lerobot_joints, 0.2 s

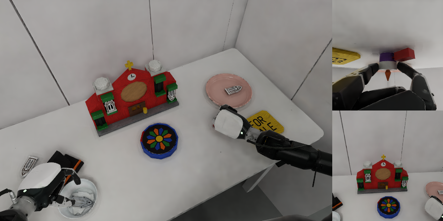R joints -3 -48 38 -13 -102 5 14, 453 -310 27, 59 -53 -61, 67 74 0, 34, tips -9 122 177, -7 178 178, -9 118 108, -35 125 113, -59 129 105. L joints -20 64 -27 -13 7 4 -37, 409 275 109, -18 -30 -94, 86 -51 0, 43, tips 9 117 182, 9 182 180, 12 122 112, 39 125 116, 64 129 106. Camera 92 140 789, 53 -28 -80, -46 -89 0
{"right_j1.pos": -3.4, "right_j2.pos": -47.6, "right_j3.pos": 38.4, "right_j4.pos": -13.0, "right_j5.pos": -102.2, "right_j6.pos": 5.4, "right_j7.pos": 14.0, "right_grip.pos": 32, "right_thumb_x.pos": -8.8, "right_thumb_y.pos": 121.8, "right_thumb_z.pos": 177.4, "right_index_x.pos": -6.8, "right_index_y.pos": 177.6, "right_index_z.pos": 177.8, "right_middle_x.pos": -8.8, "right_middle_y.pos": 118.3, "right_middle_z.pos": 108.1, "right_ring_x.pos": -34.5, "right_ring_y.pos": 125.3, "right_ring_z.pos": 113.0, "right_little_x.pos": -58.8, "right_little_y.pos": 128.8, "right_little_z.pos": 105.5, "left_j1.pos": -20.0, "left_j2.pos": 63.6, "left_j3.pos": -26.7, "left_j4.pos": -13.1, "left_j5.pos": 7.3, "left_j6.pos": 3.5, "left_j7.pos": -37.3, "left_grip.pos": 41, "left_thumb_x.pos": 8.9, "left_thumb_y.pos": 117.0, "left_thumb_z.pos": 181.9, "left_index_x.pos": 8.6, "left_index_y.pos": 182.5, "left_index_z.pos": 179.6, "left_middle_x.pos": 11.8, "left_middle_y.pos": 121.5, "left_middle_z.pos": 112.0, "left_ring_x.pos": 39.0, "left_ring_y.pos": 125.1, "left_ring_z.pos": 115.5, "left_little_x.pos": 64.0, "left_little_y.pos": 129.0, "left_little_z.pos": 105.7}

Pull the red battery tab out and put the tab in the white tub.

{"right_j1.pos": -4.4, "right_j2.pos": -49.7, "right_j3.pos": 37.4, "right_j4.pos": -17.3, "right_j5.pos": -99.9, "right_j6.pos": 3.7, "right_j7.pos": 17.3, "right_grip.pos": 13, "right_thumb_x.pos": -8.8, "right_thumb_y.pos": 121.8, "right_thumb_z.pos": 177.4, "right_index_x.pos": -6.8, "right_index_y.pos": 177.6, "right_index_z.pos": 177.8, "right_middle_x.pos": -8.8, "right_middle_y.pos": 118.3, "right_middle_z.pos": 108.1, "right_ring_x.pos": -34.5, "right_ring_y.pos": 125.3, "right_ring_z.pos": 113.0, "right_little_x.pos": -58.8, "right_little_y.pos": 128.8, "right_little_z.pos": 105.5, "left_j1.pos": -18.9, "left_j2.pos": 60.1, "left_j3.pos": -25.4, "left_j4.pos": -11.7, "left_j5.pos": 3.3, "left_j6.pos": 4.6, "left_j7.pos": -34.3, "left_grip.pos": 47, "left_thumb_x.pos": 8.9, "left_thumb_y.pos": 117.0, "left_thumb_z.pos": 181.9, "left_index_x.pos": 8.5, "left_index_y.pos": 181.7, "left_index_z.pos": 179.5, "left_middle_x.pos": 11.8, "left_middle_y.pos": 121.5, "left_middle_z.pos": 112.0, "left_ring_x.pos": 39.0, "left_ring_y.pos": 125.1, "left_ring_z.pos": 115.5, "left_little_x.pos": 64.0, "left_little_y.pos": 129.0, "left_little_z.pos": 105.7}
